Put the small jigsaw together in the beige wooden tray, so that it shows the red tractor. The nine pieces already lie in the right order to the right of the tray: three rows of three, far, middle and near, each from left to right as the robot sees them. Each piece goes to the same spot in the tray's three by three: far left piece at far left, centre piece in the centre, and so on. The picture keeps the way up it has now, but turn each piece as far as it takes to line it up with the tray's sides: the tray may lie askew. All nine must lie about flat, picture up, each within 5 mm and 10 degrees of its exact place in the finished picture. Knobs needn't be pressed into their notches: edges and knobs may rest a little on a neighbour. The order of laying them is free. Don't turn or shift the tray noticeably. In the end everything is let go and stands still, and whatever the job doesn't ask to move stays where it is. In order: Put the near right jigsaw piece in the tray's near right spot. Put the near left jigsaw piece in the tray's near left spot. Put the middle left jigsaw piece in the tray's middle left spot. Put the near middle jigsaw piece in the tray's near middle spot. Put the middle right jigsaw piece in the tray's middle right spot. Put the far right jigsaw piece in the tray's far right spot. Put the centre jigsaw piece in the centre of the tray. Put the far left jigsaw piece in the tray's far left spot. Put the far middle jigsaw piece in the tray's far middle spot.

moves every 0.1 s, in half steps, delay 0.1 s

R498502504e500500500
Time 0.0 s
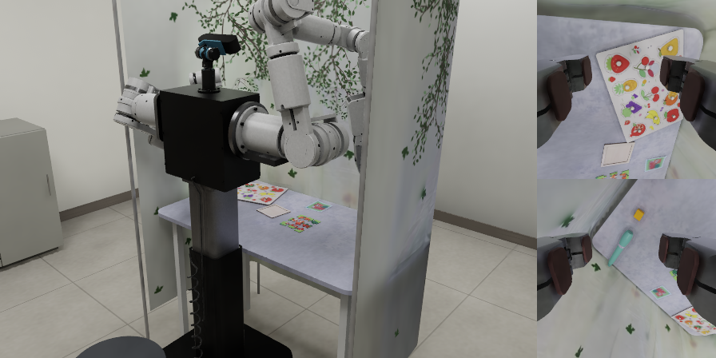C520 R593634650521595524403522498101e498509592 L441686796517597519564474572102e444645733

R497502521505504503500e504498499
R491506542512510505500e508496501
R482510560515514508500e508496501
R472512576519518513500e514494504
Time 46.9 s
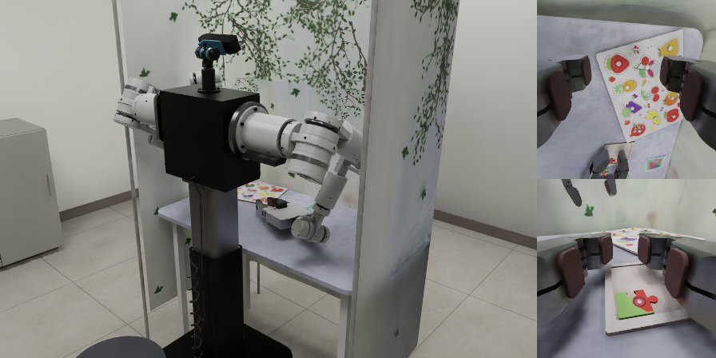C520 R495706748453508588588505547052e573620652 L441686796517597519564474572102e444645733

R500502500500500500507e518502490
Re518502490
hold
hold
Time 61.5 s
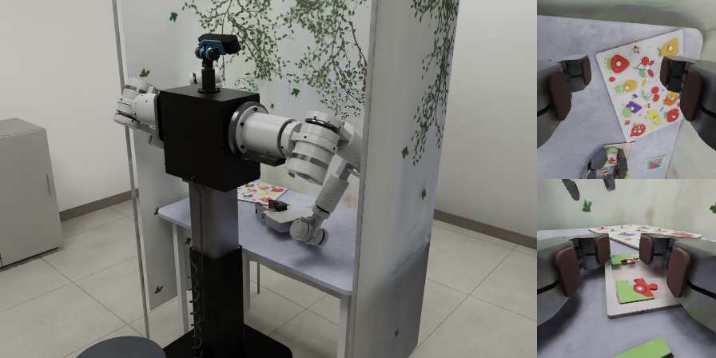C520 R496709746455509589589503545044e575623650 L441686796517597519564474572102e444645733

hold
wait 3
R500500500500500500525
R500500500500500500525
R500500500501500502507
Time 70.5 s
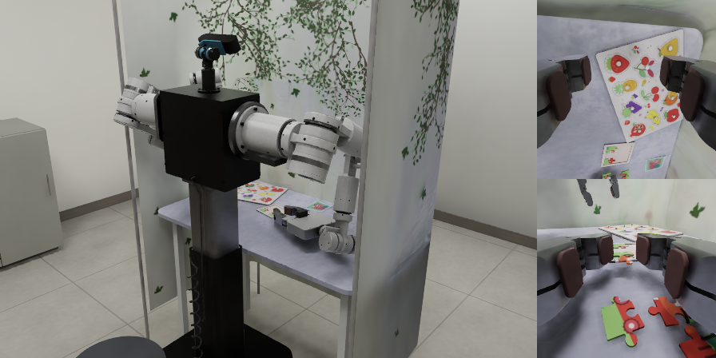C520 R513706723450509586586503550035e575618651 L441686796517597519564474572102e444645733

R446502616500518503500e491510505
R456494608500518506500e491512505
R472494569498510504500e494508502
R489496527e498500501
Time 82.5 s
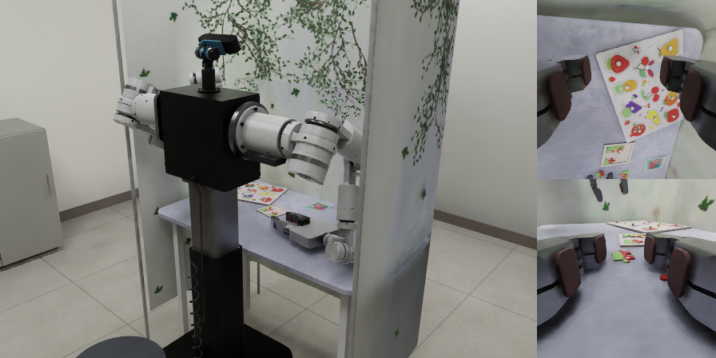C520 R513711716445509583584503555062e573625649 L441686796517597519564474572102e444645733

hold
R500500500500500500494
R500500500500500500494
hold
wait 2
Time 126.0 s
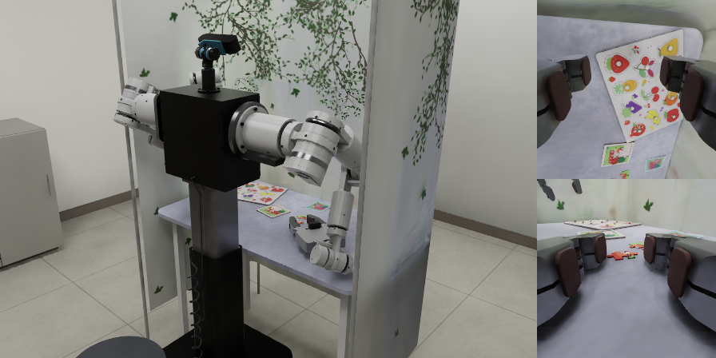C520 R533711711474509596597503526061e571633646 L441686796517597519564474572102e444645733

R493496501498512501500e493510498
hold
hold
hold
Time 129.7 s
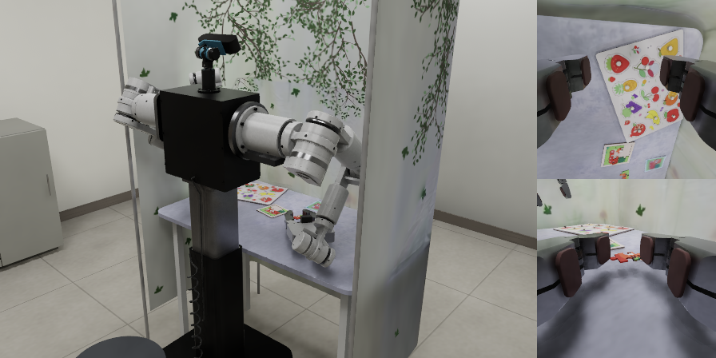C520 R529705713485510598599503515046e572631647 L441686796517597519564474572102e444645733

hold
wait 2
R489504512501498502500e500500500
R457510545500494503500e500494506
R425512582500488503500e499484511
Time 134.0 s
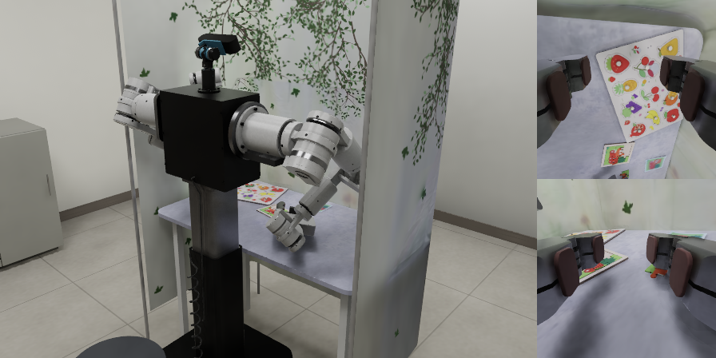C520 R524705728502514599598520495068e570632649 L441686796517597519564474572102e444645733

hold
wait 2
R500508500
R500518500
R500518500
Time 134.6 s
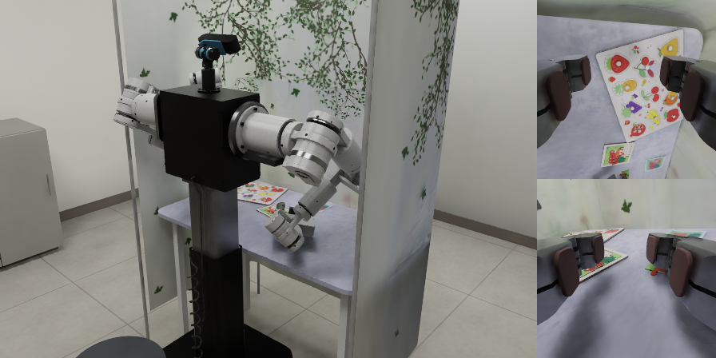C520 R524705728503514599598520495068e570632648 L441686796517597519564474572102e444645733

R500514500
R500512500
R500510500
R492506496e505510490
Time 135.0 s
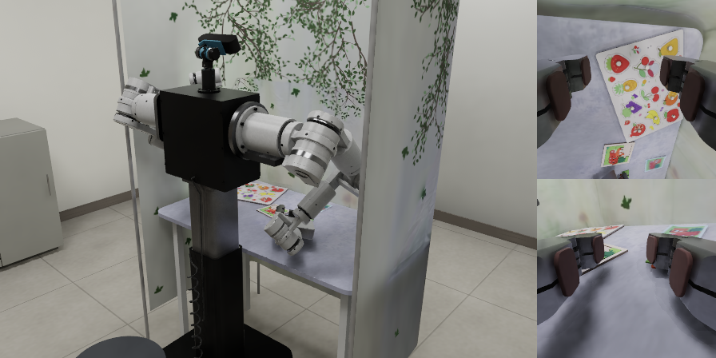C520 R524708729503514599598520495068e569635647 L441686796517597519564474572102e444645733

R484502493e501512492
R481502490
R479502491
R479502491
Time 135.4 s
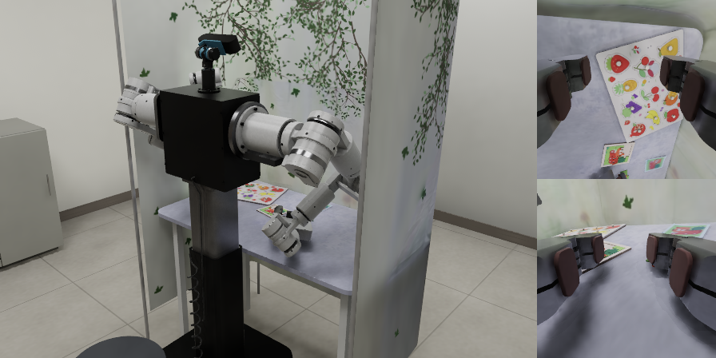C520 R521708727503513599598520495068e569637646 L441686796517597519564474572102e444645733

R479500491
R479500491
R479502491
R479502491
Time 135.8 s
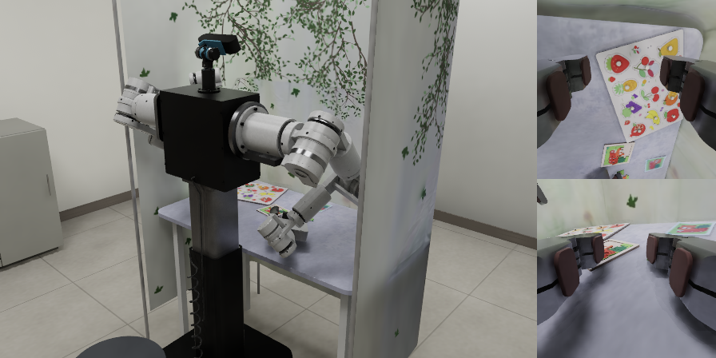C520 R517708726503513599598520494068e566640646 L441686796517597519564474572102e444645733

R479500491
R479500491e498514491
R479502491e499516490
R481504490
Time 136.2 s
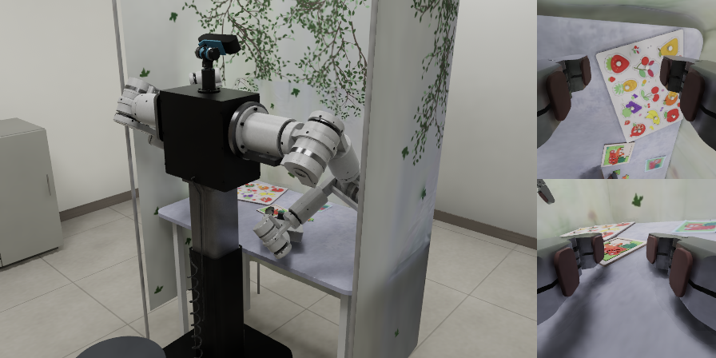C520 R513708724502513599598520495068e564642646 L441686796517597519564474572102e444645733

R479500491
R478500492
R479502491
R488502495
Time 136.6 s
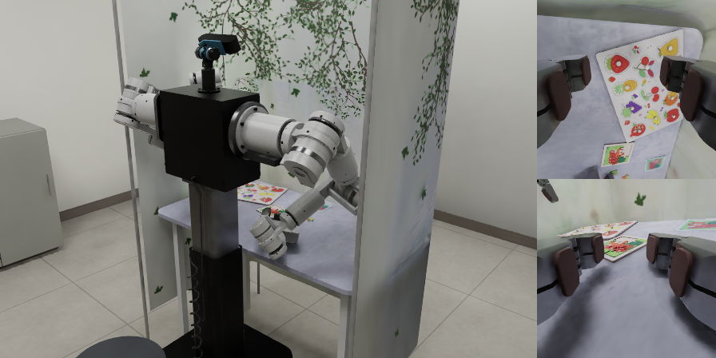C520 R509708722503514599598520494068e562645645 L441686796517597519564474572102e444645733

R488502495e507510489
R485500494e505514488
R489502493
R489500493
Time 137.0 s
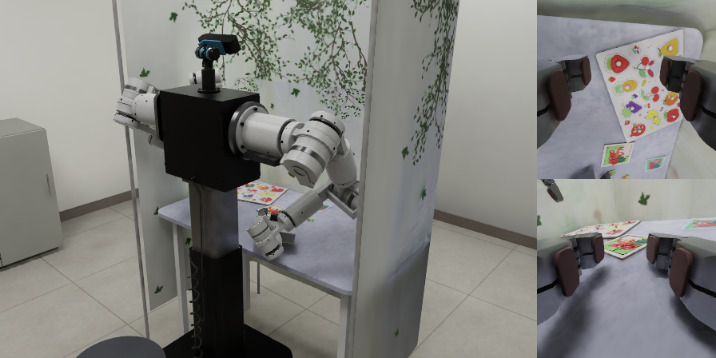C520 R506708721502513599598520495068e561647643 L441686796517597519564474572102e444645733

R488500495
R488502495
R492502496
R497492500e513502494
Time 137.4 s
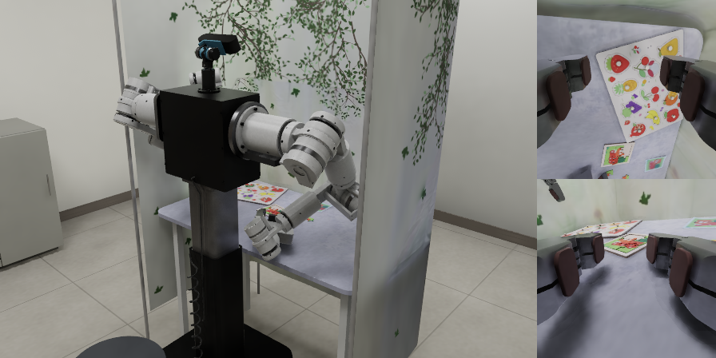C520 R504709720503514599598520494068e560648643 L441686796517597519564474572102e444645733

R500484500e517498496
R504478499
R500470500
R498482501
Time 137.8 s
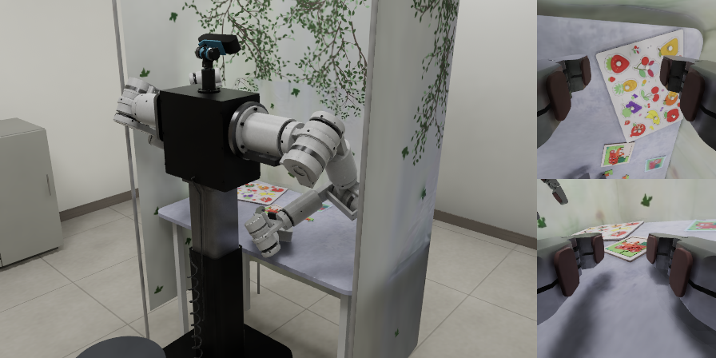C520 R503705719502514599598521495068e561648642 L441686796517597519564474572102e444645733

R500494500
hold
hold
R500498503502496499500e505492503
R502494509510484497500e513474512
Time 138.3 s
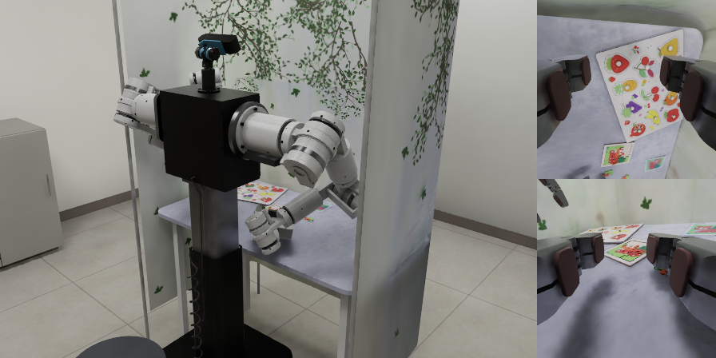C520 R503703720502514599598520495068e562646644 L441686796517597519564474572102e444645733

R509490511516472494500e522454520
R518494509517460489500e530436527
R529502504512454487500e533424527
R546512495507452484500e532420523
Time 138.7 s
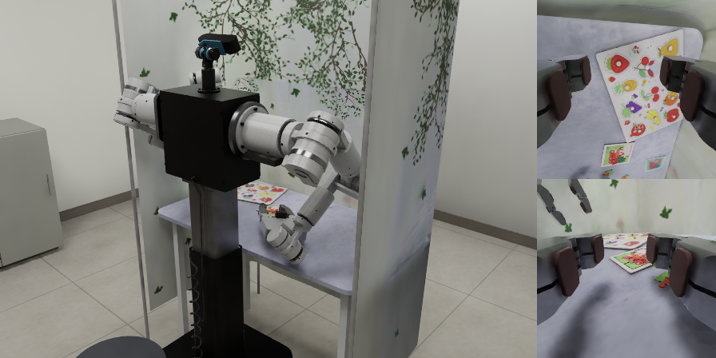C520 R505702721478504598596516521068e566636648 L441686796517597519564474572102e444645733

R555520488500456482500e528426518
R555520488496466483500e522440513
R540514492497480487500e514462507
R517502499499494496500e505486503
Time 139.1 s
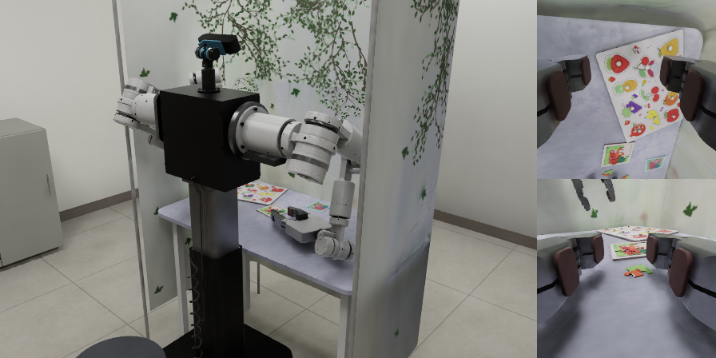C520 R515706719453508588588506547068e572623651 L441686796517597519564474572102e444645733

R504500499
hold
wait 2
R507510502502498499500e502506496
R517528504502496496500e508520488
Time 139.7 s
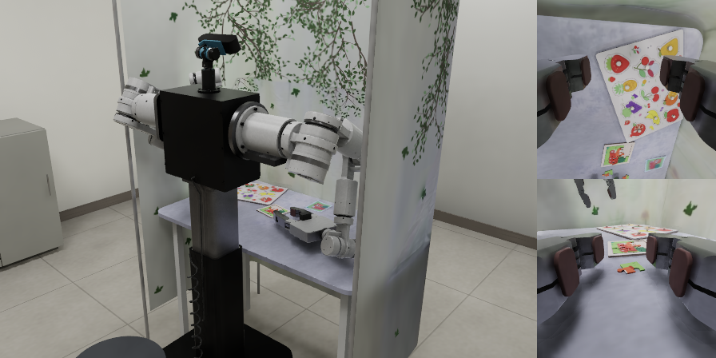C520 R516707719451508587587505549068e573621651 L441686796517597519564474572102e444645733

R517532504e510520487
R508516501e505512493
hold
hold
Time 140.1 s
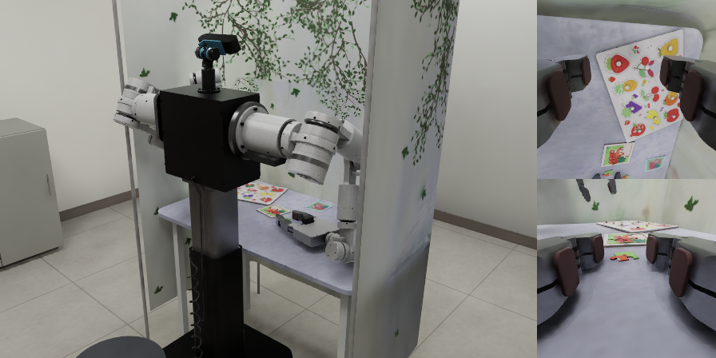C520 R519711720450509586586503550068e574624649 L441686796517597519564474572102e444645733

hold
hold
Re500500500
Re502500499
R501500502e502500499
Re500502500
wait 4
R500500500502498499496
hold
hold
hold
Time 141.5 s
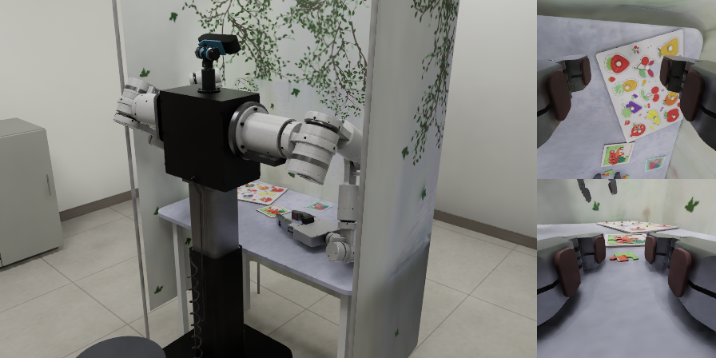C520 R519711720449509586586503551064e574624649 L441686796517597519564474572102e444645733

hold
R500500500500500500494
R500502500500500500494
hold
hold
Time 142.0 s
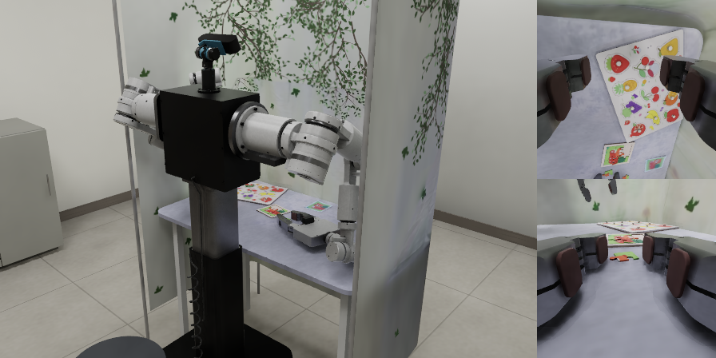C520 R519711720449508586586503551058e574624649 L441686796517597519564474572102e444645733

hold
R500500500500500500494
R500500500500500500494
hold
hold
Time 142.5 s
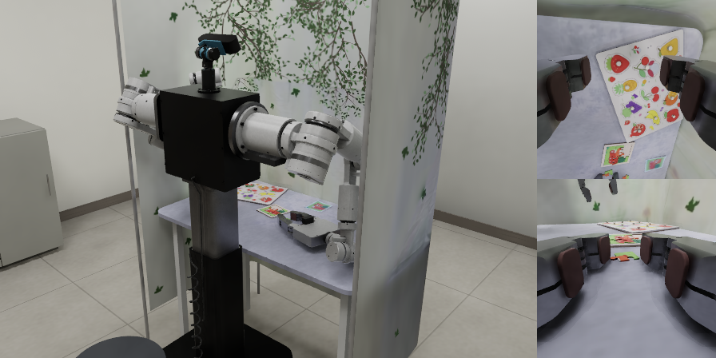C520 R518711720449508586586503551051e574624649 L441686796517597519564474572102e444645733

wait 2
R500500500500500500493
R500500500500500500493
R500500500500500500505
hold
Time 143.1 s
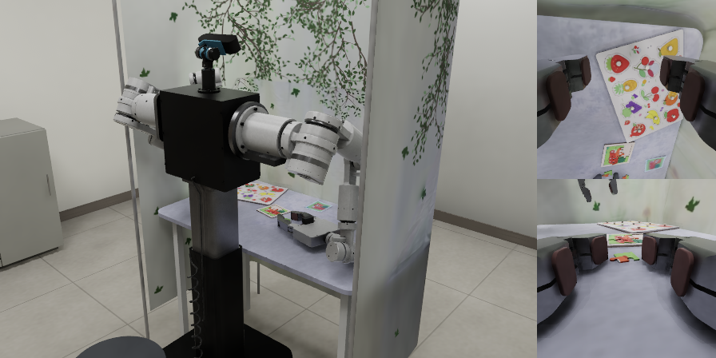C520 R518711720449508586586503551044e574624649 L441686796517597519564474572102e444645733

hold
hold
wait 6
R500500500500500500514
R500500500500500500514
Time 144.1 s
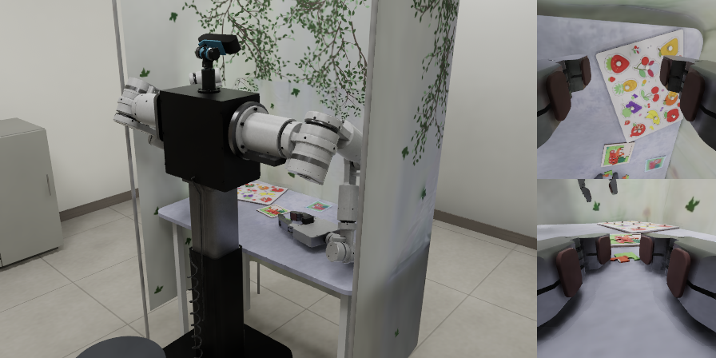C520 R518711720449508586586503551048e574624649 L441686796517597519564474572102e444645733

hold
hold
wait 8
R500496497e500496503
R503488495e497490505
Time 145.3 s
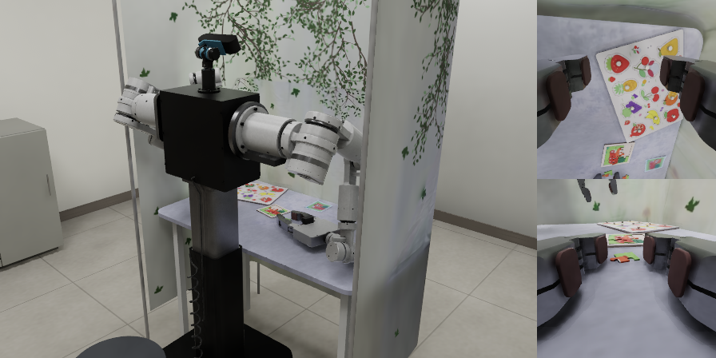C520 R518711719449508586586503551058e574624649 L441686796517597519564474572102e444645733

R505486493e497490505
R503492497e500494503
hold
hold
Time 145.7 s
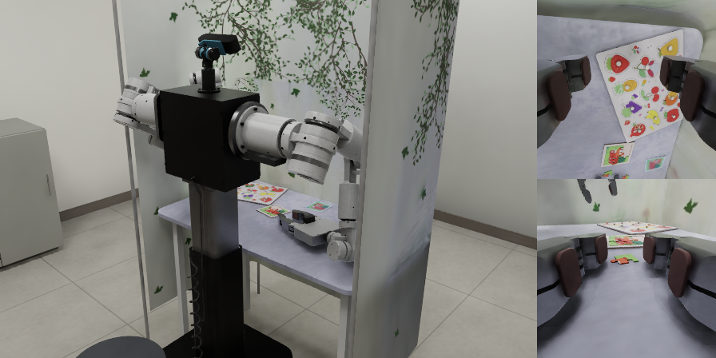C520 R519710718449509586586503551058e573623650 L441686796517597519564474572102e444645733

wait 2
R500504500e502504499
R500512500e503510495
R500514500e503510495
R500508500e500506497
hold
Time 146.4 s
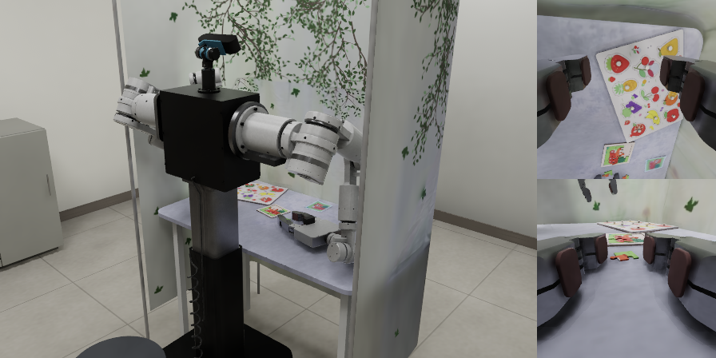C520 R519711719449509586586503551058e574625649 L441686796517597519564474572102e444645733

hold
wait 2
R500500500500502500493
R499500498500502500493
hold
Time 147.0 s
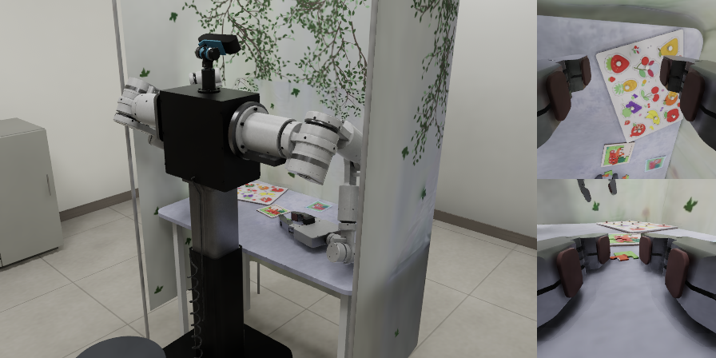C520 R519711719450508586586503550050e574625649 L441686796517597519564474572102e444645733

hold
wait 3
R500500500500500500494
R500500500500500500494
hold
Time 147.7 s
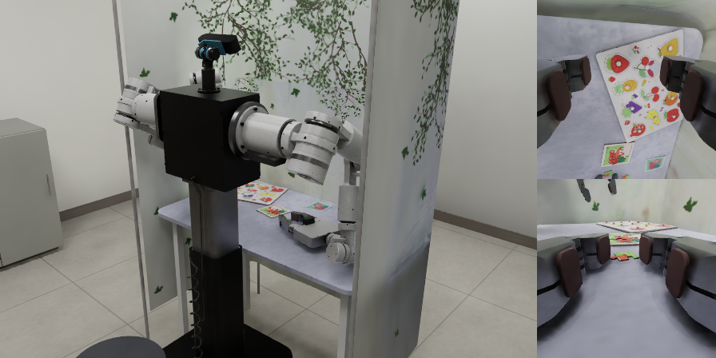C520 R519711719450508586586503550045e574625649 L441686796517597519564474572102e444645733

hold
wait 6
R500498500e501496502
R501494502e503492503
R500494500e504492502
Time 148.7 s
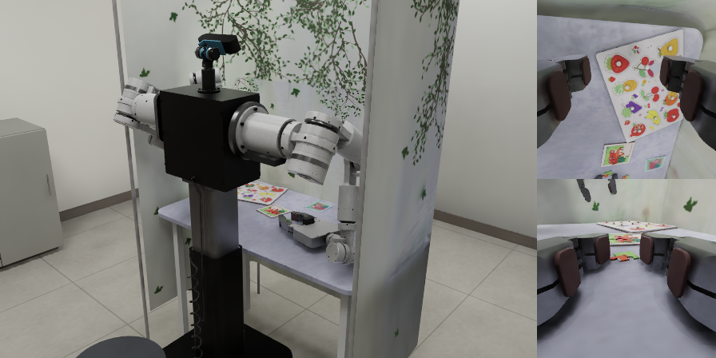C520 R519711718450508586586503550044e574625649 L441686796517597519564474572102e444645733

R500496500e501494502
hold
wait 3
R498490504e504486505
R496470514e508466509
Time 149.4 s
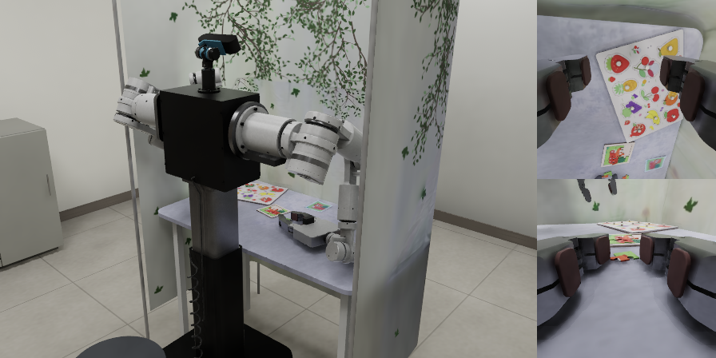C520 R519710718450509586586503550044e574624649 L441686796517597519564474572102e444645733

R496464517e508460512
R498480510e502478506
R500494503
hold
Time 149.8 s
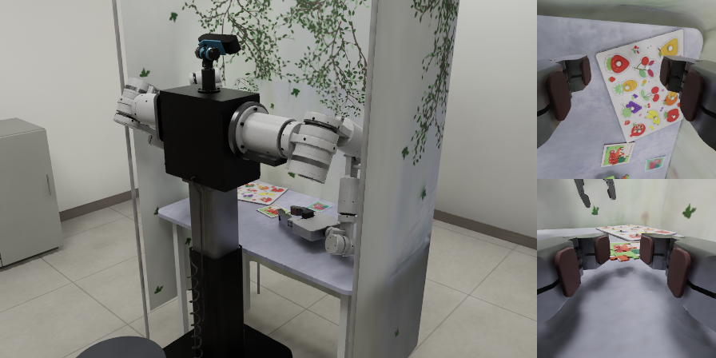C520 R518705721450509586587503550044e575619651 L441686796517597519564474572102e444645733

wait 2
R495502510e498500501
R484504534502508499500e496504501
R471504564503516500500e494512502
R462502585503520503500e491518502
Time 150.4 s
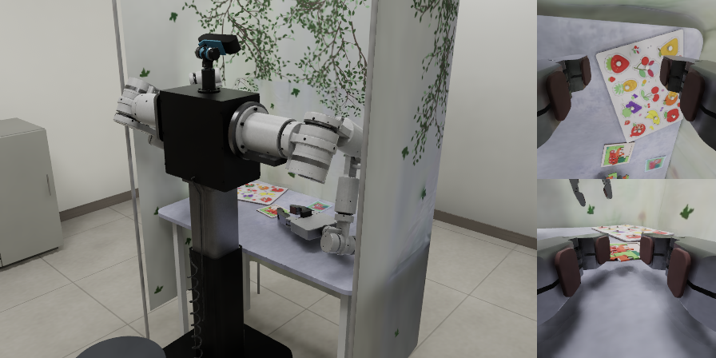C520 R517706726454509588589502546045e575619651 L441686796517597519564474572102e444645733

R461500596503522503500e490520501
R464498594500524503500e492520499
R472498581497522505500e494516500
R477498566495516507500e494514500
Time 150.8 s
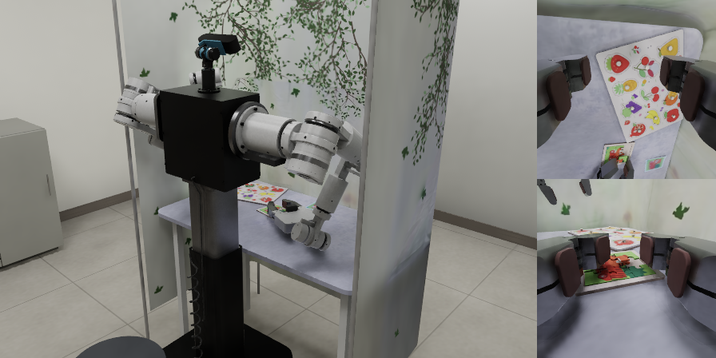C520 R509707745469508595595503531045e573623651 L441686796517597519564474572102e444645733

R488494542498510504500e497506500
R497496515e500504500
hold
hold
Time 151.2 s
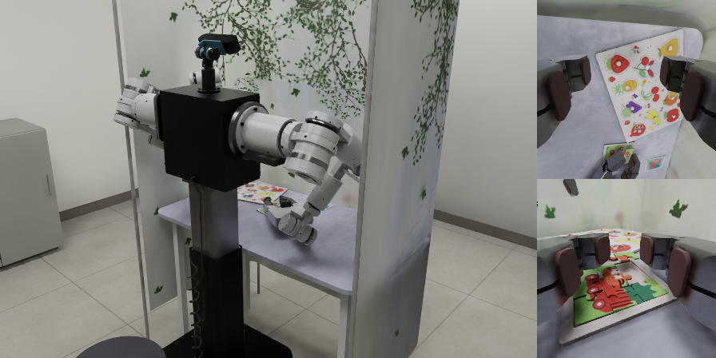C520 R507706752474509596597506525045e573625651 L441686796517597519564474572102e444645733

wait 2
R500504500e505504496
R501512502500500497500e509512489
R504512502500500494500e511512488
R504506499e506506495
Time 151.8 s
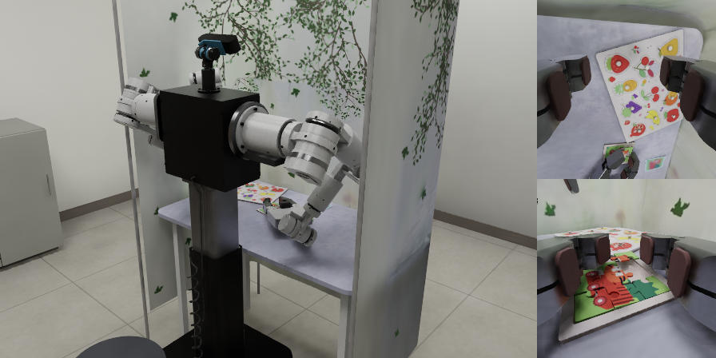C520 R507708753474509596597504526045e573626650 L441686796517597519564474572102e444645733

hold
hold
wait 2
Re503504497
R499502498e505508493
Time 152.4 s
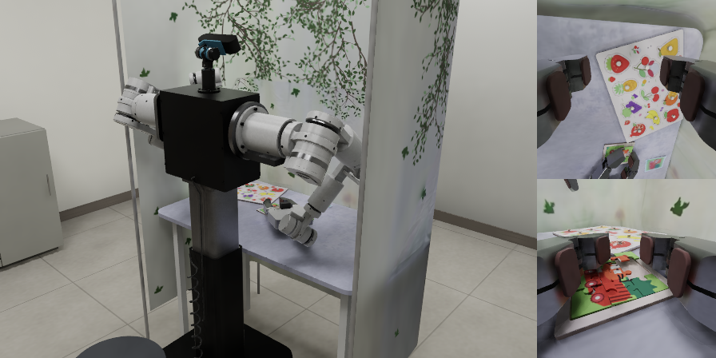C520 R507708753474509596597503525045e574627649 L441686796517597519564474572102e444645733

R500502497500502500500e505510493
Re502508496
hold
hold
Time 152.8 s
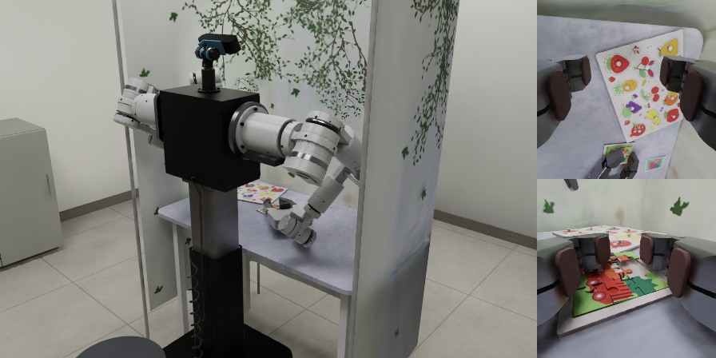C520 R507708752475509596597503525045e575628648 L441686796517597519564474572102e444645733

hold
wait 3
R498500501500500500515
R500500500500500500515
R500496500
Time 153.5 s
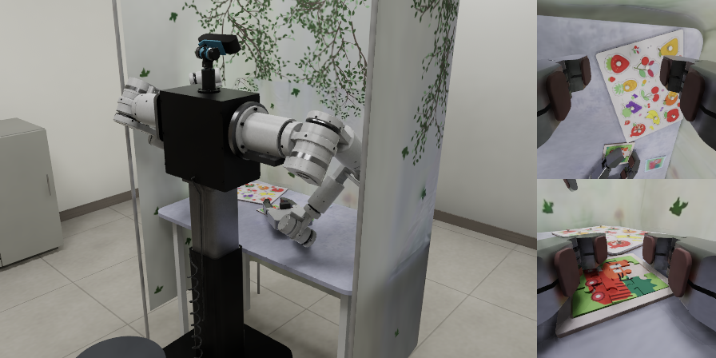C520 R507708752475509596597503525057e575627648 L441686796517597519564474572102e444645733

R500494500
R508464494500500500510
R517434489500500500510
R513456494
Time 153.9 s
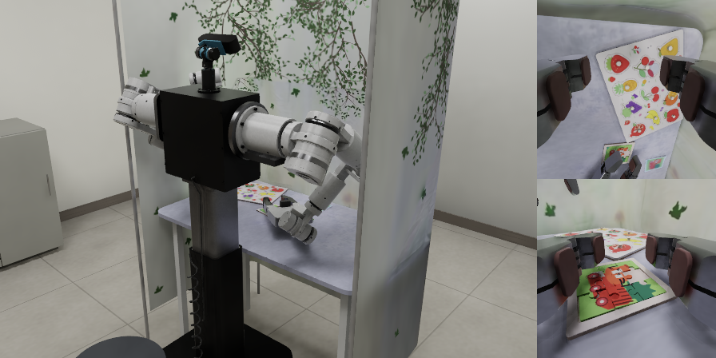C520 R507703751475509596597503525067e576625649 L441686796517597519564474572102e444645733

R502490499
hold
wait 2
R509504492498502501500e497504500
R531516471498508504500e491510502
